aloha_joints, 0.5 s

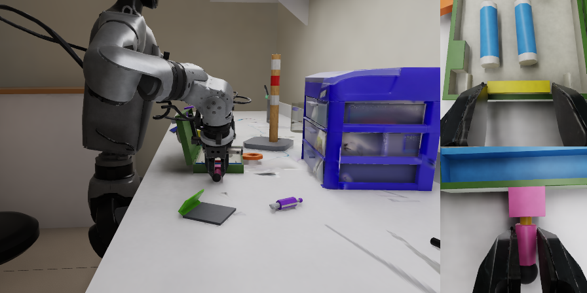R joints -5 -64 19 -37 10 44 54, 172 -155 13, 7 43 -90, 98 -21 -2, 13. L joints -44 69 -53 -12 -28 12 -54, 212 69 31, -12 -70 -71, -99 17 0, 44. Camera 85 -795 208, 14 97 -21, 99 -14 0
[-0.760, 1.202, -0.934, -0.218, -0.486, 0.201, -0.945, 0.55, -0.093, -1.125, 0.325, -0.640, 0.177, 0.775, 0.944, 0.17]

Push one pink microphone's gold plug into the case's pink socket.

[-0.747, 1.196, -0.939, -0.185, -0.492, 0.157, -0.960, 0.00, -0.065, -1.109, 0.300, -0.627, 0.187, 0.684, 0.934, 0.00]
